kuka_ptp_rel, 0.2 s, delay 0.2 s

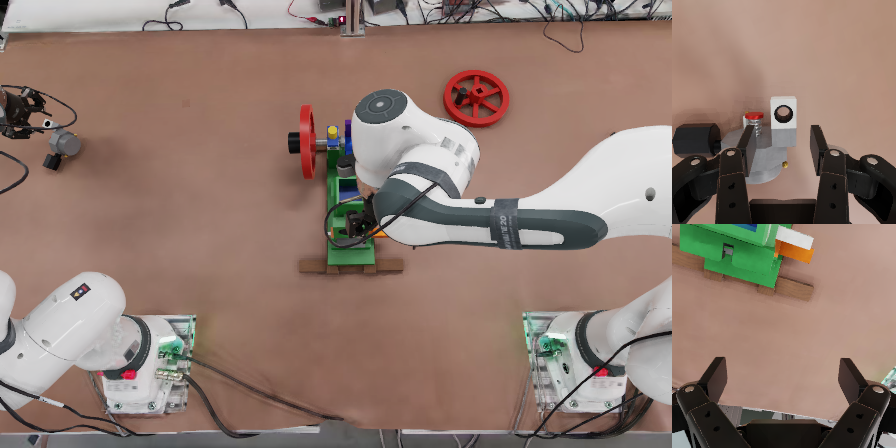R joints 50 4 13 -117 7 110 45, 204 -53 253, -20 -10 -97, 29 -96 3, 88. L joints 48 29 -17 -115 2 158 -35, 593 859 104, 30 4 -95, 88 -40 26, 46. Camera -47 30 1042, 33 2 -94, -1 -100 -3

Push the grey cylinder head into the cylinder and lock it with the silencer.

R: PTP_REL {A1 1.79, A2 0.26, A3 0.93, A4 1.30, A5 -6.45, A6 -0.24, A7 -0.01}
R: GRIP(87.6)
L: GRIP(46.2)
